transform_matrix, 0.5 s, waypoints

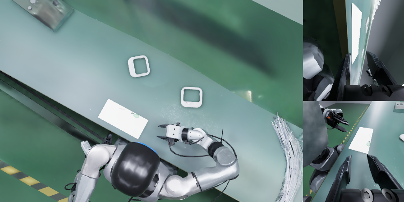R 162 -5 81, -30 82 -48, 94 34 -1, 34. L 42 164 41, 93 -1 -38, 38 1 93, 33. Camera 93 -3 1277, 14 7 -99, 47 -88 0
right matrix: -0.154 0.941 -0.303 0.162 0.452 0.340 0.825 -0.005 0.879 -0.010 -0.477 0.081; gripper: 0.034
left matrix: 0.000 0.379 0.925 0.042 1.000 0.015 -0.006 0.164 -0.016 0.925 -0.379 0.041; gripper: 0.033

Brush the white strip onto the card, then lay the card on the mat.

done
